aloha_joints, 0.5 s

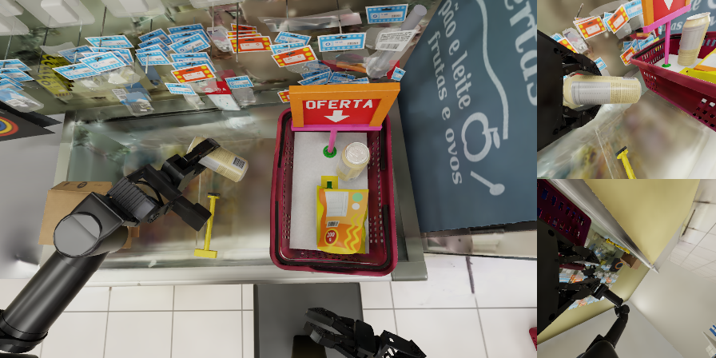R joints 15 -47 66 -92 111 34 -46, 110 -10 117, 38 92 11, -57 14 81, 34. L joints -32 66 -44 -108 -39 -7 -37, 540 233 218, 64 -34 -69, -43 59 -68, 64. Camera 296 -6 882, 24 12 -96, -1 -99 -13
[-0.558, 1.152, -0.764, -1.883, -0.683, -0.116, -0.642, 0.62, 0.268, -0.823, 1.152, -1.609, 1.940, 0.598, -0.795, 0.33]

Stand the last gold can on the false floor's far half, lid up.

[-0.553, 1.203, -0.733, -2.164, -1.176, -0.242, -0.476, 0.23, 0.268, -0.823, 1.152, -1.609, 1.940, 0.598, -0.795, 0.34]
